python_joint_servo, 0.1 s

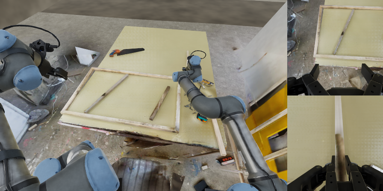R joints -74 -169 -23 -43 79 14, 1042 -301 13, 59 -4 -81, -6 -100 0, 23. L joints -44 -53 -111 -85 70 41, 372 458 428, 49 0 -87, 0 -100 0, 87. Camera -177 -31 935, 68 8 -72, 12 -99 0
right.servo_j([-1.299, -2.955, -0.402, -0.747, 1.378, 0.251])
right.gripper.move(0.023)
left.servo_j([-0.771, -0.917, -1.938, -1.482, 1.215, 0.719])
left.gripper.move(0.087)

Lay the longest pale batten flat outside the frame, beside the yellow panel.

right.servo_j([-1.300, -2.967, -0.424, -0.714, 1.377, 0.252])
right.gripper.move(0.000)
